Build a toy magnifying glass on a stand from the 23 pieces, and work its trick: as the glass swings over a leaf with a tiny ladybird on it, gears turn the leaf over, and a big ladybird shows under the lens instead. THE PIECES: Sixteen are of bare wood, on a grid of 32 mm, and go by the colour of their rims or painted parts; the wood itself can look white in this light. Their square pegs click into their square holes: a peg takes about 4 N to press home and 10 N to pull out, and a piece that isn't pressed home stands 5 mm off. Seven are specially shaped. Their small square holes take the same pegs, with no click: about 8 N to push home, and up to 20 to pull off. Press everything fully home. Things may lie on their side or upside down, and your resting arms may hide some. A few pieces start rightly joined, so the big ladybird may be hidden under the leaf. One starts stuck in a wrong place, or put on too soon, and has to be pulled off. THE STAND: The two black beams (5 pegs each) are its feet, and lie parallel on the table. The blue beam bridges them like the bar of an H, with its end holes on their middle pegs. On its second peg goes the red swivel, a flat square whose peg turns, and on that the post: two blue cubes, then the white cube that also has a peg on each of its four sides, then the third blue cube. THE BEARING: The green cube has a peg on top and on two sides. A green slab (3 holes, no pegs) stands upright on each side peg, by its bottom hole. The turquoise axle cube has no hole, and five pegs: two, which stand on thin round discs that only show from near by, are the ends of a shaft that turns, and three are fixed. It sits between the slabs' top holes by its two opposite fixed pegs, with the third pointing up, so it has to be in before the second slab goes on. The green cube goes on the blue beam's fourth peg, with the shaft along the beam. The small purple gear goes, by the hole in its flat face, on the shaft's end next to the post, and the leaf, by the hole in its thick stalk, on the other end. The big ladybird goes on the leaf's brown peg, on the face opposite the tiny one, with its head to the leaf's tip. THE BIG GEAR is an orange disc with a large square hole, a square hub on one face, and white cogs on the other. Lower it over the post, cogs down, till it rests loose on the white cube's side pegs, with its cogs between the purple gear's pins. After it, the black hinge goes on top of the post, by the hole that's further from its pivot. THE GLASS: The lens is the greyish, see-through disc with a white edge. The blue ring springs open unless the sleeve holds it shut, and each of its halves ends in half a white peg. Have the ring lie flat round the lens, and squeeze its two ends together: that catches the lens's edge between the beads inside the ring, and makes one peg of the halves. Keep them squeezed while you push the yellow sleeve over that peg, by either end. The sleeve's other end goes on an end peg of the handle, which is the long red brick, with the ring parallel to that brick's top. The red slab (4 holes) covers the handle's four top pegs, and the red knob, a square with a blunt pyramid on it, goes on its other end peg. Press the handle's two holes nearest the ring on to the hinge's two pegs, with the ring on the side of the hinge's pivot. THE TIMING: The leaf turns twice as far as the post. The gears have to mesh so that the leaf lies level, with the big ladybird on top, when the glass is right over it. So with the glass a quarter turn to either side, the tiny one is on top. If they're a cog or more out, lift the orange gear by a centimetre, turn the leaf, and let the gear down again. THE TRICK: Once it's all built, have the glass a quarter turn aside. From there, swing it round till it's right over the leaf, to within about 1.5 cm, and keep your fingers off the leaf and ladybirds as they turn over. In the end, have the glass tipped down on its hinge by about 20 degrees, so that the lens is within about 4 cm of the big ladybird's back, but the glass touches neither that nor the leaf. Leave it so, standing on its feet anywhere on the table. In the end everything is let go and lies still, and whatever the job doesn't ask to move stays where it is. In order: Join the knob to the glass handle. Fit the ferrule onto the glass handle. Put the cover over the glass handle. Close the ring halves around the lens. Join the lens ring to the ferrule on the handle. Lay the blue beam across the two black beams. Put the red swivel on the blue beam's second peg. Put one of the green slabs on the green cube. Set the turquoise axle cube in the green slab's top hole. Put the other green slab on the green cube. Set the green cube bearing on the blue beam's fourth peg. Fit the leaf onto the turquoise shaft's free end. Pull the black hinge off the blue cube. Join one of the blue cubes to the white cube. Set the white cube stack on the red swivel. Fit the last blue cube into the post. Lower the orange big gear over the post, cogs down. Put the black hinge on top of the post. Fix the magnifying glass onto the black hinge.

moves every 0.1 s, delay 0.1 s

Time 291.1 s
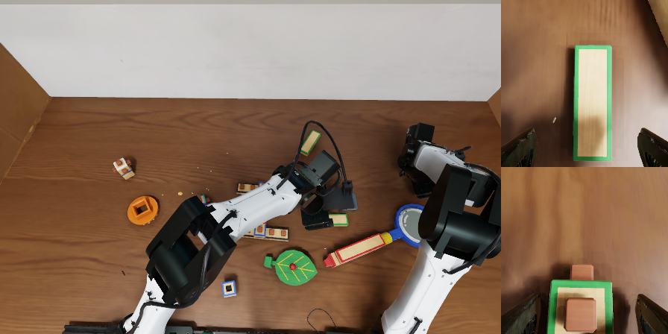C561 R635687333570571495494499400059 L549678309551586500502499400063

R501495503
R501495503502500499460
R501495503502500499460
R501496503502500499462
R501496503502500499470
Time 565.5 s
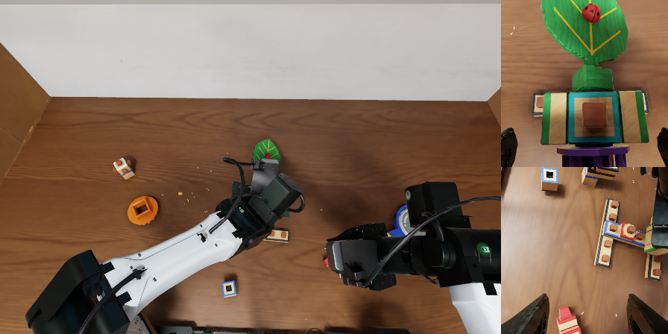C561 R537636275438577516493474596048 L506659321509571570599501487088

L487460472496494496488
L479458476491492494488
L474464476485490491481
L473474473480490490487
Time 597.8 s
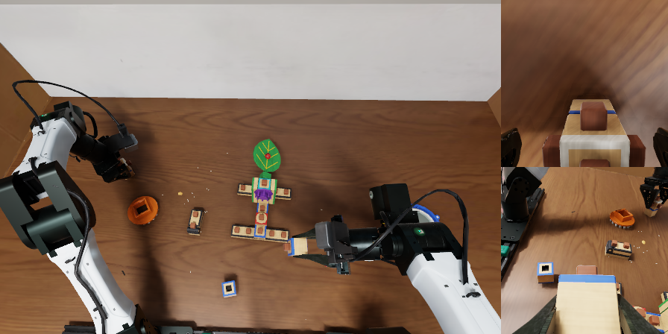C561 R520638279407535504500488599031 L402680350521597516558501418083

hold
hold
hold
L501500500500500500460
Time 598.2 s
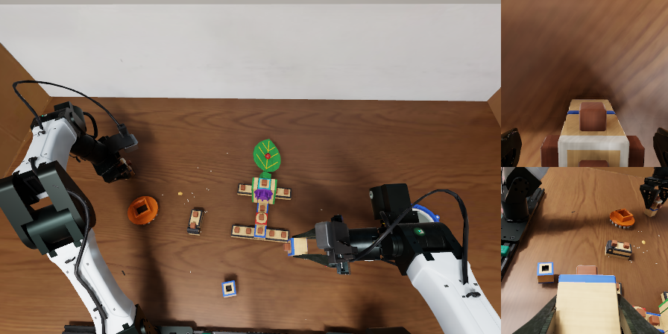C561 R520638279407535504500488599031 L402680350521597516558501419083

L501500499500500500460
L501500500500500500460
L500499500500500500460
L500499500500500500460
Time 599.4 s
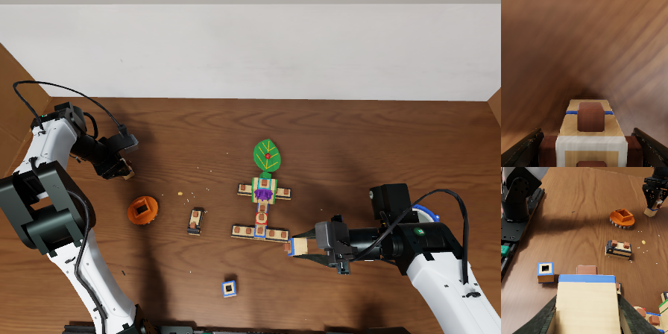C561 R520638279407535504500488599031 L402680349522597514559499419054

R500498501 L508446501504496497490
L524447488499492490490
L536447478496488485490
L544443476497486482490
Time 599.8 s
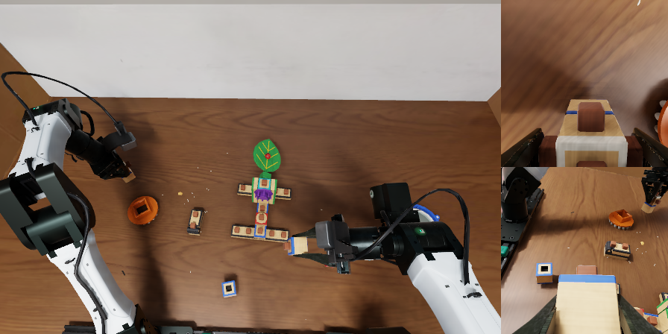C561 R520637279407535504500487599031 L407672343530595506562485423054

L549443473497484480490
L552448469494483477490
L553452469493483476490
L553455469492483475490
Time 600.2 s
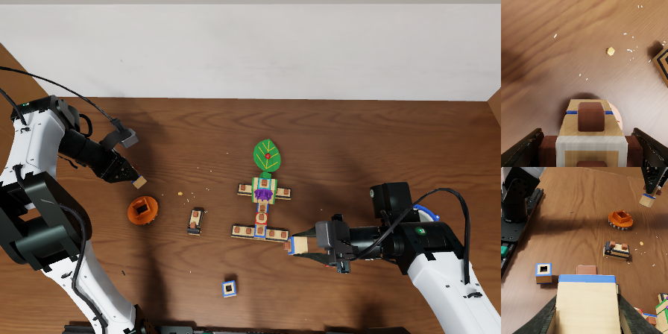C561 R520637279407535505500487599031 L422659331549587501568463437054

L553456469492483475490
L553456469492482475490
L554457469492482475490
L554458468492482475490
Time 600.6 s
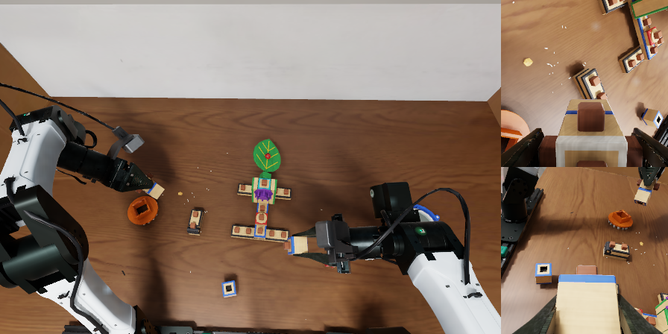C561 R520637279407535505500487599031 L437650319569573500565438456054

L553459468491482474490
L552461469491482474490
L552462470491482474490
R493499502497500499490 L551464471491482474490
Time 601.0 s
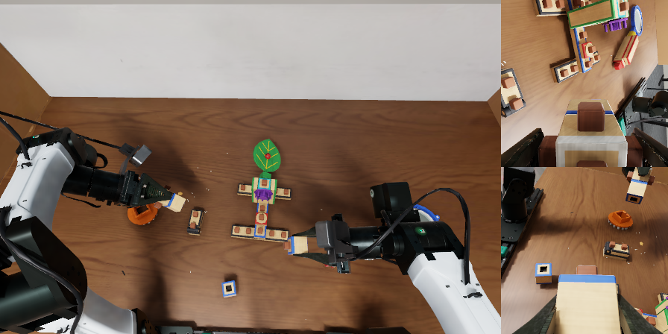C561 R520637279407535505500487599031 L454642306584554504553419477054

R487497505495500499490 L549464472491482473490
R478494510489500498490 L543467474490484475490
R472493513483502496490 L538469477489485476490
R472494515480503495490 L530473481488488479490
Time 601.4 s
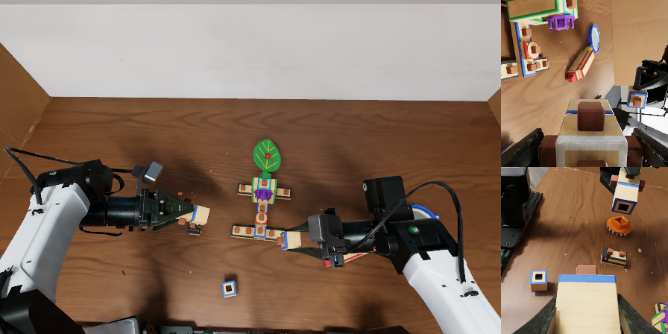C561 R515634282406535502498487599031 L468636297592536515538408488054

R474496514478504495490 L525476480484490480490
R480499513481505495490 L519481482483493482490
R484501510485504496490 L517485482481494484490
R491502506490503496490 L516489485482496487490
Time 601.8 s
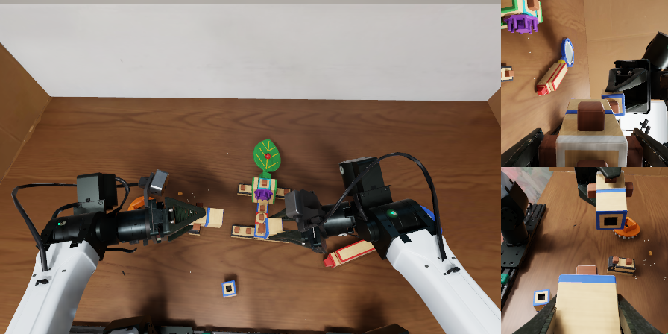C561 R507631286407537497498503600031 L476631293595522524525403491054

R495503503494503497490 L517492486481497489490
R497504502497502498490 L518496489483498492490
R497504500497501498490 L519499492485497494490
R499506499497501498490 L518504498486496497490
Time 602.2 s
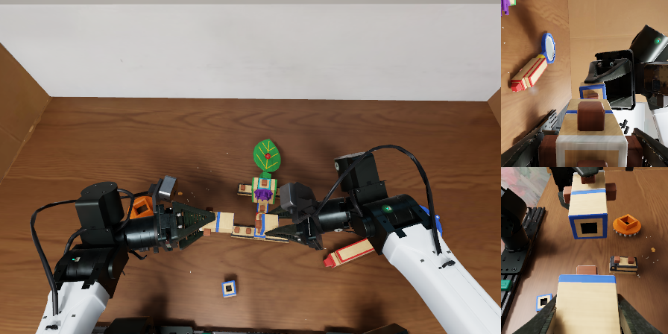C561 R506631288407538497500509600031 L482628289596514522515401497054

R500508499497501498490 L516508502486495499490
R500508499497501498490 L508508505489495500490
R500508499497501497490 L502505506494494500490
R499508499497501498490 L499502506498495501490
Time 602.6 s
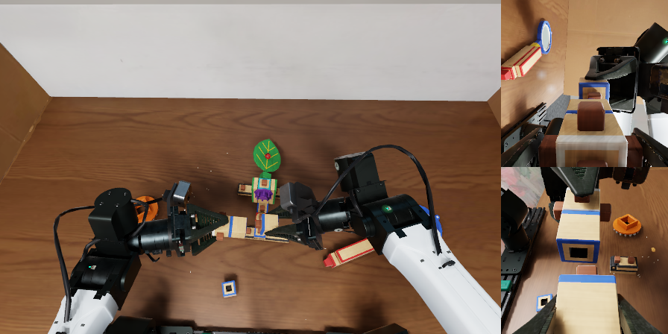C561 R506631288407538497500509600031 L487630288597515520513401509054

R499508499498501498490 L499501504499496501490
R499508500498501498490 L499499503501497501490
R500508499498501498490 L499499502502497501490
R500508499498501498490 L499499502502498501490
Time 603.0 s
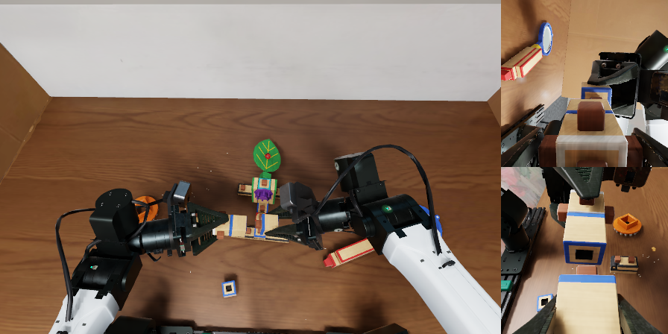C561 R506631288407538497501509600031 L487631288597515521513402512054

R500508499498501498490 L499499502502498501490
R499508499498501498490 L499499502503498501490
R499508499498501498490 L499499502503498501490
R500508499497501498490 L499499502503498501490
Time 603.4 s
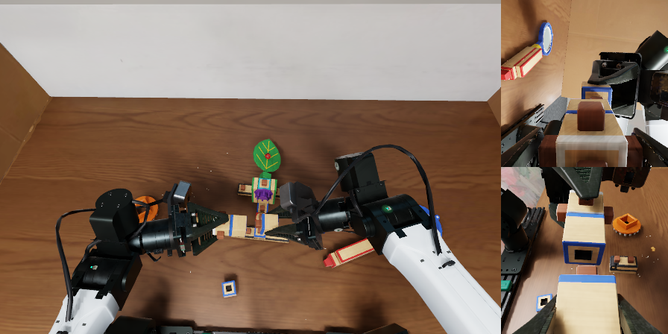C561 R506631288408538497501509600031 L487631288596515522512402513054

R500508498497501498490 L499499502503498501490
R500507498498500498490 L499499502503498501490
R500507498498500498490 L499499502502498501490
R500507498 L499499501
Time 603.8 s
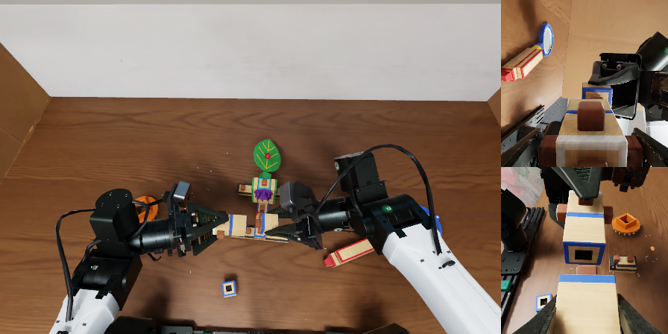C561 R506631288408538498501509600031 L487631289596515522513402513054

R499507499
R499507499
R499507498
R499509498497501498490
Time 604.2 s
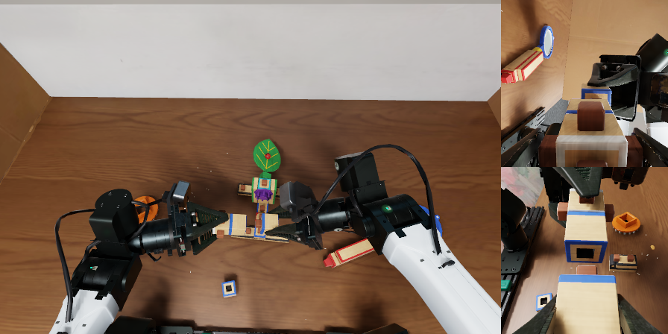C561 R506631288408538498502510600031 L487631289596516523513402512054

R499512497496501497490
R499513497496501497490
R499512497496500497490
R499511497497500498490
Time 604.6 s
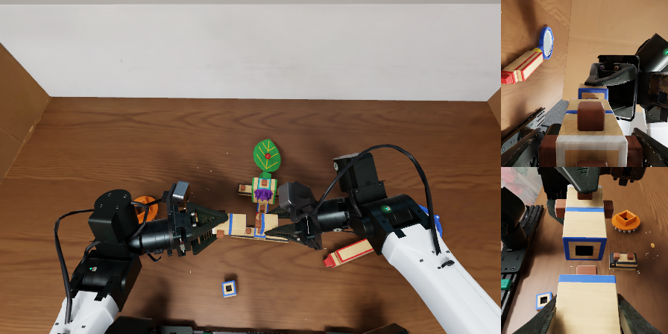C561 R506632288408540498502510599031 L487631289596515524513402512054

R500507497
R500502497499500500490
R500502498
R500502498
R500502498
R500502498
R500502498
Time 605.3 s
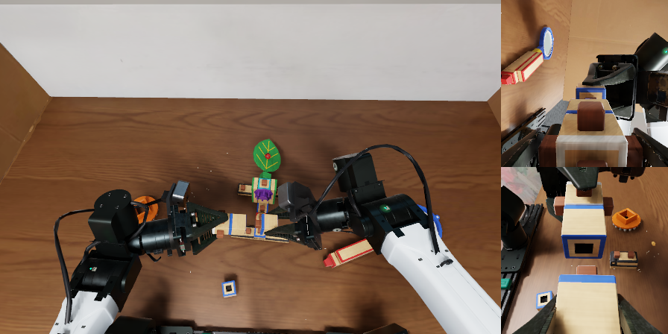C561 R506633288408540498502511599031 L487631289596515524513401511054

R500502497
R500502498
R500502498
R500502498
R500502498
R500502498
R500502498
R500502498
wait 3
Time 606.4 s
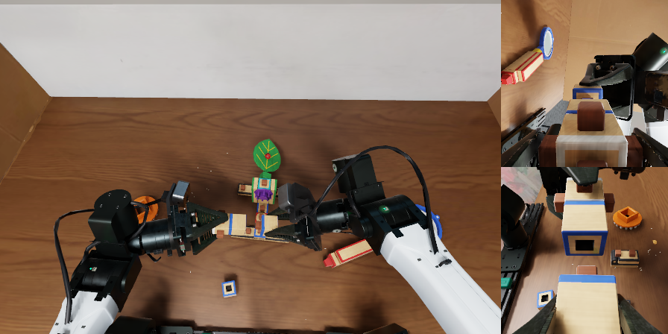C561 R506633288408540497502512599031 L487631289596515524513401511054

hold
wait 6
L502491499504500500490
L504482498508500499490
L505482498507500499490
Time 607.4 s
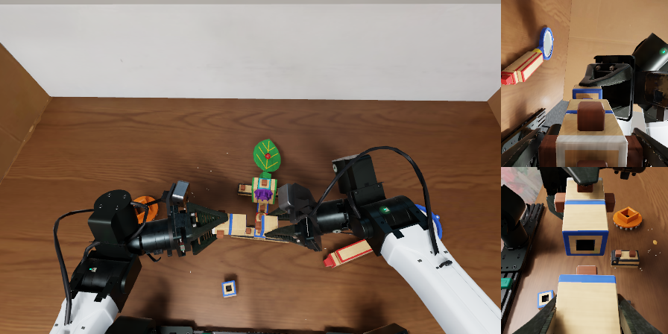C561 R506633288408540497502512599031 L487630289596515524513401509054

L505485501505500499490
L504495503500500500490
L504500504498499500490
L503504505497499500490
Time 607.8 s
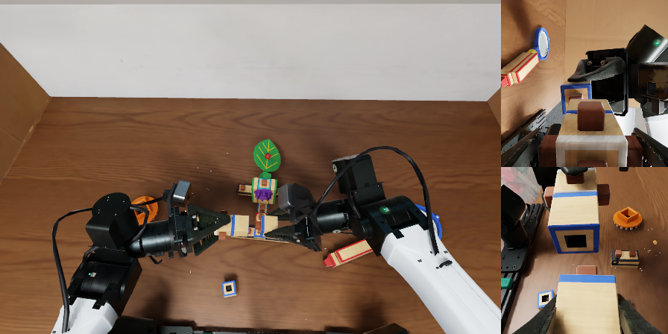C561 R506633288408540497502512599031 L489628288596514523513401505054

L503506505496499500490
L502508505495499500490
L502510503495500500490
L502509503495500500490
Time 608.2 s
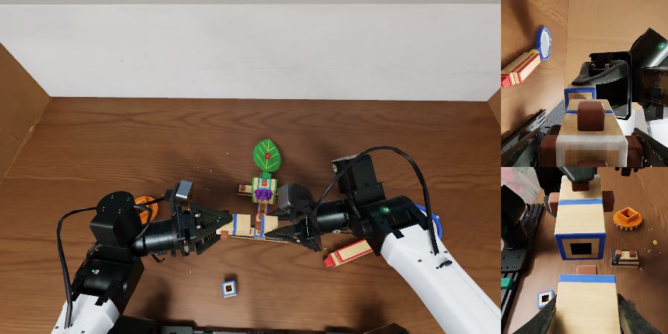C561 R506633288408540497502512599031 L489629288596515524514401507054

L503507502496500500490
L504504501
L504503501
L503503502
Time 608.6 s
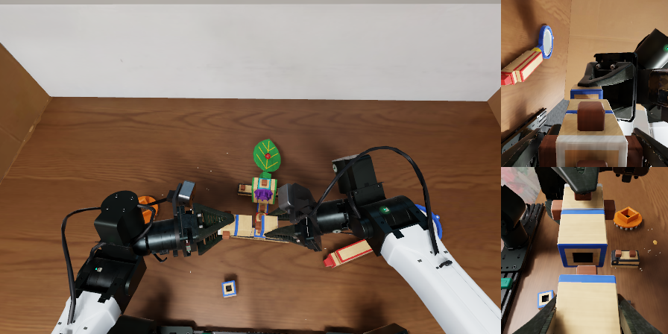C561 R506633288408540497502512599031 L490630288596516523514401509054

L502503502
L501503502
L501503502
L501503502
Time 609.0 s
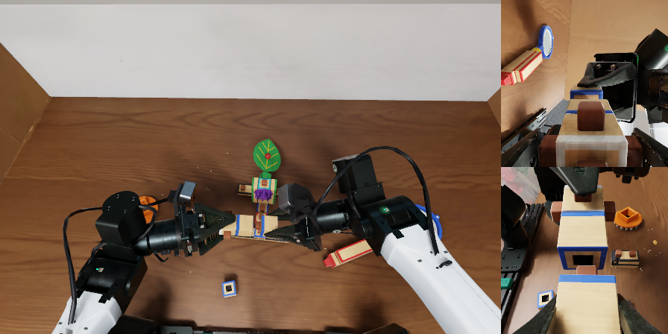C561 R506633288408540497502512599031 L490630288596516523514401509054

L501503501
L501503501
L501503501
L501503501
L501503502
L501502501
L501502501
L501502501
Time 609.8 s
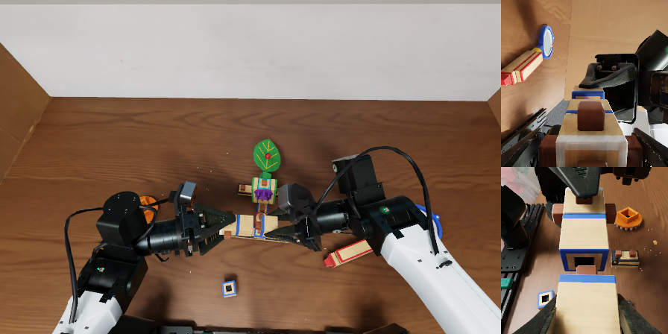C561 R506633288408540497502512599031 L491631289596516523514401510054

hold
hold
hold
hold
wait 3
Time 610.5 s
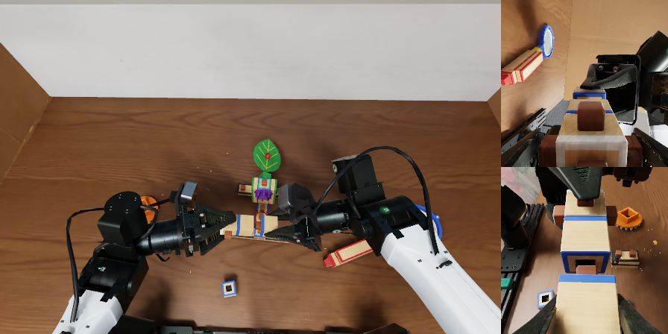C561 R506633288408540497502512599031 L491631289596516523514402511054

hold
hold
L501500500
L502500501
L502500501
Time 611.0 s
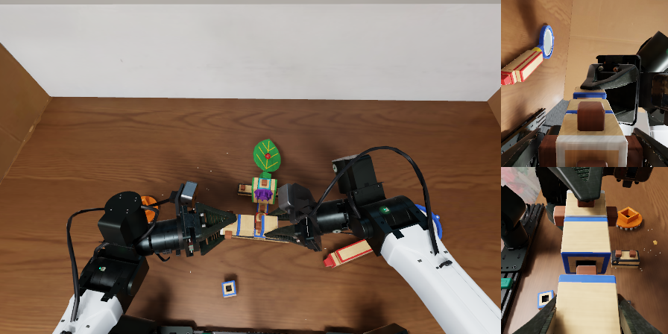C561 R506633288408540497502512599031 L491631289596516523514402511054

L501500501
L501499500
L502499500
L502499500
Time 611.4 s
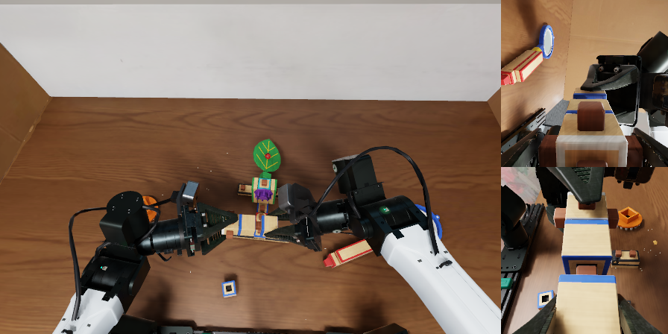C561 R506633288408540497502512599031 L492631289596516523514402511054

L502499500
hold
hold
hold
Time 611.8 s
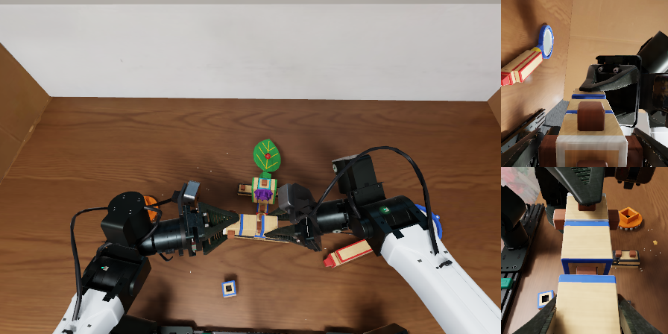C561 R506633288408540497502512599031 L492631289596516523514402511054

hold
L503500500500501499490
L505501500
R497496499501498502490 L508502497499503499490
R494493498502497504490 L511503494498504499490
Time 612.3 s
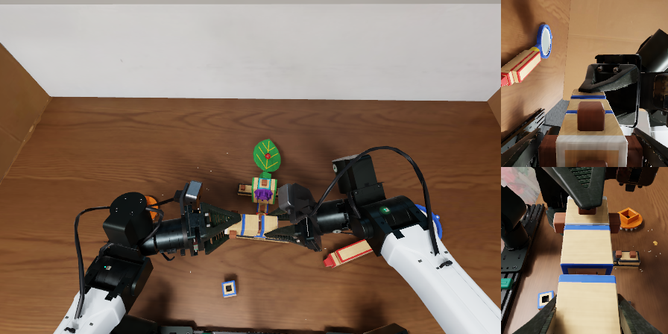C561 R506633288408540497502511599031 L493631289596515522513401510054

R491489496503495505490 L511503491497505499490
R488487494502494506490 L511504488496507499490
R487484492503493508490 L512504485496508499490
R484481490503491509490 L513505482496510499490
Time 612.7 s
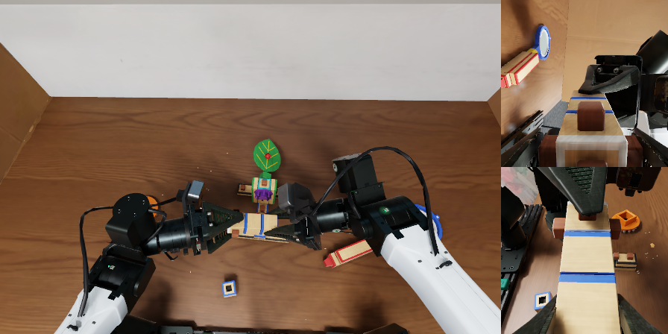C561 R506633289408539499502509600031 L494631290596514523512401509054

R485481488502491509490 L514505480495511499490
R485480488502491509490 L514504480495512499490
R489485489500492506490 L511503482495510499490
R492488489499493505490 L509502484496509499490
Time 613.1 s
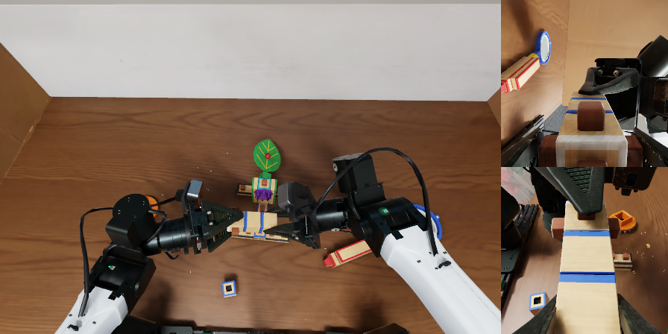C561 R506633289408539500503508600031 L494631290596515525513401509054

R493490491499495504490 L508502486496508500490
R493490493500495504490 L507501488498507500490
R495492494500496503490 L505500490499506500490
R497494495499497502490 L504499492499505500490
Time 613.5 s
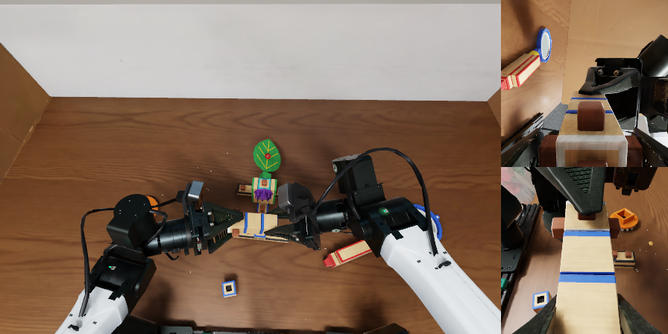C561 R506634289408540499503510599031 L494632290596515524513401511054

R499496496499498501490 L502499494499504500490
R500497497499499500490 L501498497500503500490
R500497499 L501498498
R500497500 L500498499
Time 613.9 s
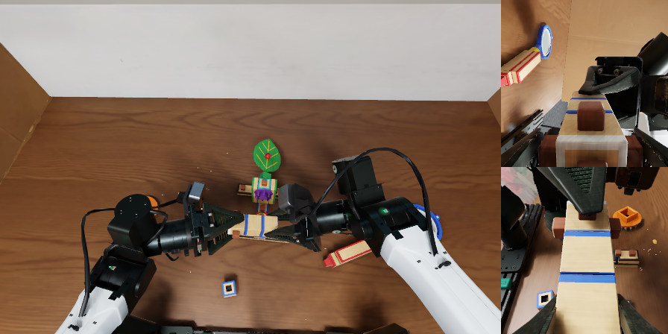C561 R506634288408540498503512599031 L495632289596515523513402512054

R500497500 L500497499
R500497500 L500497499
R500497500 L500497499
R500496501 L500497499
R500496501 L500497499
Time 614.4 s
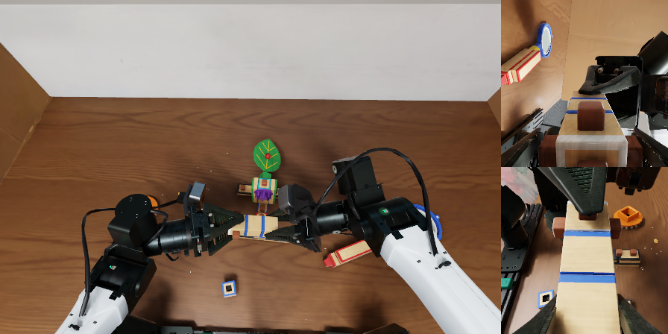C561 R506634287408540497503513599031 L495633289596515522513402513054

R499496501 L500496500
R499496502 L500496501
R499496502 L500496501
R499496502 L500496501
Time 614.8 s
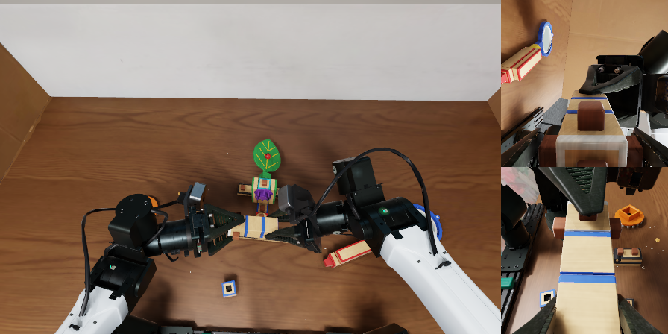C561 R506634287408540497503513599031 L495633289596516522513402513054

R499496502 L500496501
R499496502 L501496500
R499496502 L501496500
R499496502502499501526 L501496500
R499496502502499501526 L500496500
R499496502502499501521 L500496501
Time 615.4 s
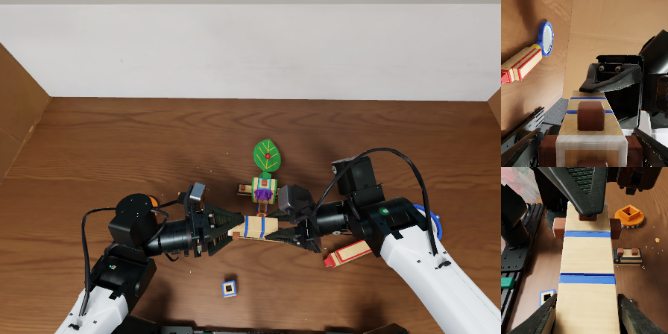C561 R506634287408540497503513599035 L495633289596516521513402513054

R500497502 L500494500
R500498502 L501494500
R500498502 L501494500
R500499502 L501493500
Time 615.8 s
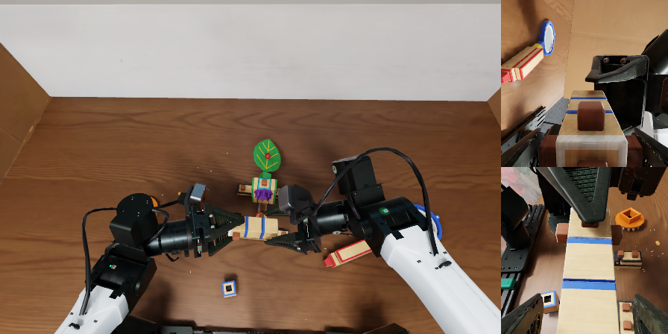C561 R506634287408539497502512599056 L495633288596516521514402513054

R500499503 L500493501
R500499503 L500493501
R500499502 L501493500
R500498502 L501493500
R500499502 L500493501
R500499503 L500493501
R500499503 L501493500
R500499503 L501493500
R500499503 L500493501
R500499503 L500493501
R500499502 L501493500
L501493500
L500493501
R501502501 L500493501
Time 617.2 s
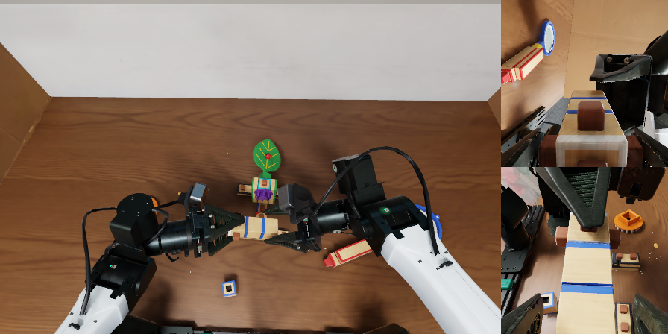C561 R506633287408539497501511599056 L495633288596516521514402513054

R508498501 L501493500
R515494501 L501493500
R512494503 L500493501
R512494505504500502500 L500493501
R513496503 L501493501
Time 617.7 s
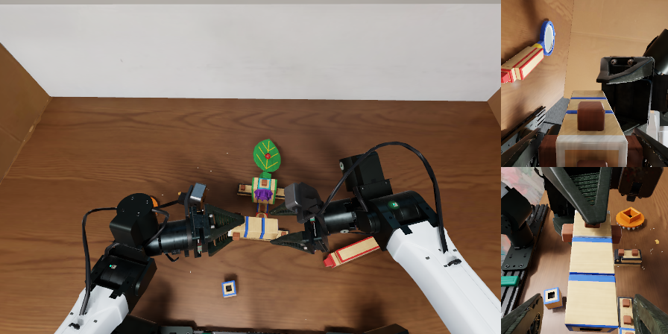C561 R509631287408540496501513599056 L495633288596516521514402513054

R514496504 L501493500
R512496504503499501500 L500493501
R510496504503499501500 L500493501
R507498504504500501500 L501493500
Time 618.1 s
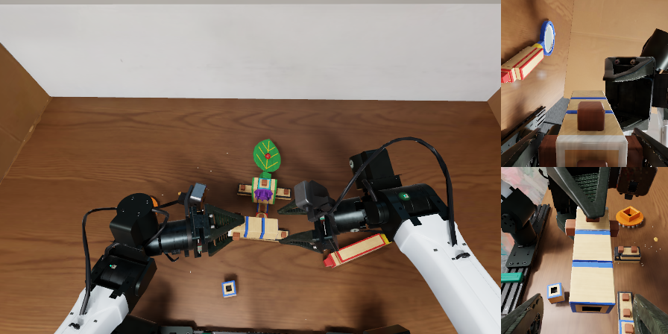C561 R513629287408539496501513599056 L495633288596516521514402513054

R507498503503500501500 L501493500
R508498502 L500493501
R510497502 L500493501
R508498503 L501493500
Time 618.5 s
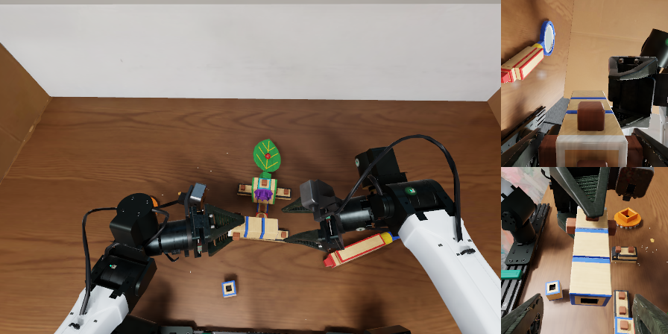C561 R515628287408539496501511599056 L495633288596516521514402513054

R505499503 L501493500
R502500503 L500493501
R502501502 L500493501
R502501502 L500493501
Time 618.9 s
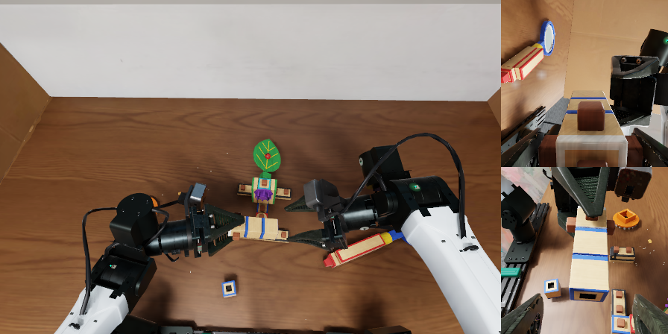C561 R516628287408539496500509600056 L495633288596516521514402513054

R502501502 L501493500
R502501502 L501493500
R502501502 L501493500
R502502502 L500493501
R502501501 L500493501
L500493501
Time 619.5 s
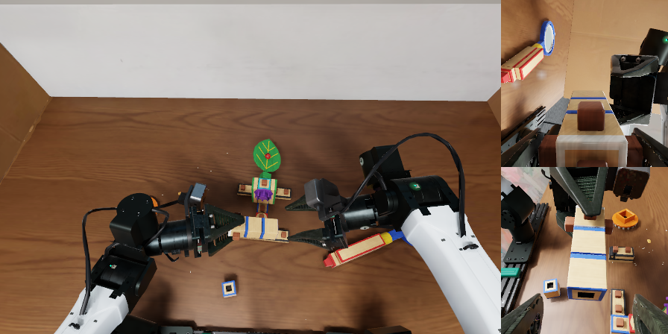C561 R516628287408539497500509600056 L495633288596516521514402513054

L501493501
L501493500
L500493501
L500493501
L500493501
L501493500
R504499499501501497500 L503498502501501504490
R508497497502502494500 L504503504501501508490
R516497499503505488500 L506502510505502514490
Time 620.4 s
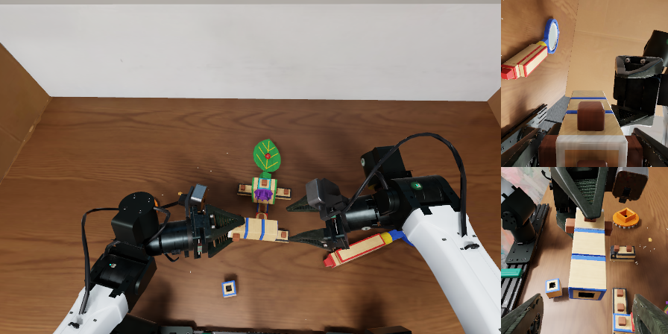C561 R517627287408539497501511599056 L495635288596520519517403517054

R522499500503507483500 L507499514510502519490
R529501502504509477500 L508499519514502524490
R533504502503510473500 L507500523517502526490
R537506503502511471500 L506503525517502528490
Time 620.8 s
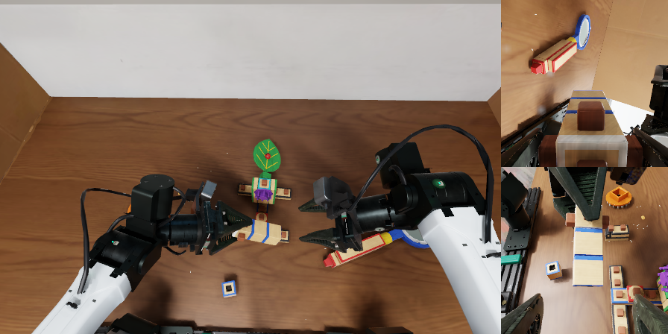C561 R522626287413549501509513599056 L497638289592537514534408520054

R539507503501512470500 L505506526516502530490
R541507503500513470500 L505507526515502531490
R542506502500514469500 L504507527515502531490
R542505501499514470500 L503507527514501531490
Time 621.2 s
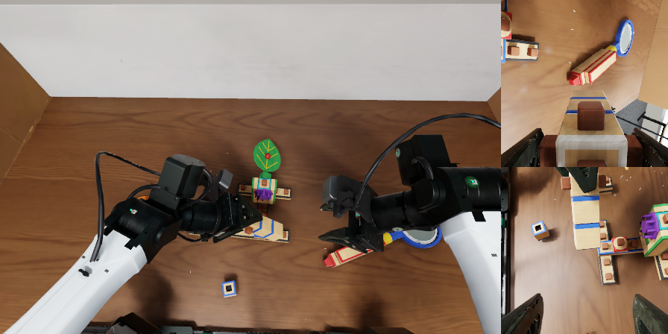C561 R534627287432573509523509597056 L500641293575565512565424508054

R541505501499514471500 L502507528513501531490
R537505501500513474500 L501508528513500531490
R534504501500512477500 L501508528512500531490
R527502500500510482500 L500507527512500531490
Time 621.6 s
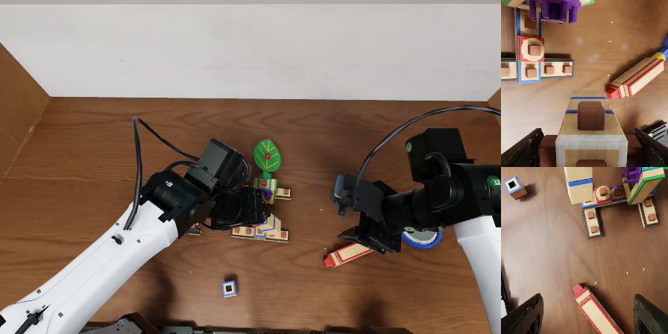C561 R543628288453587513534504594056 L503644298551585513586449498054

R522500500501508485500 L500506528512500531490
R515500499501506489500 L500506528512500530490
R511499499501504493500 L500505527512500529490
R507498499501503495500 L499507524512499524490
